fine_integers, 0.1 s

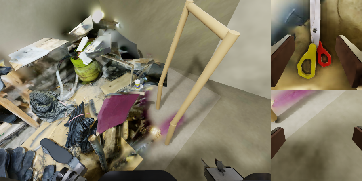R 319 -411 226, 73 -1 -68, -1 -100 0, 74. L 254 349 94, 6 9 -99, 82 -57 0, 42. Base. Camera 137 -1 1043, 66 0 -75, -1 -100 -1
31874,-41114,22622,28719,-141,12577,7400,25397,34910,9355,-27321,-14321,-1465,4202,0,0,0

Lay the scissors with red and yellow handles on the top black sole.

31868,-41120,22640,28713,-126,12590,7400,25346,34788,7078,-27687,-14283,-845,4131,-9,-9,1
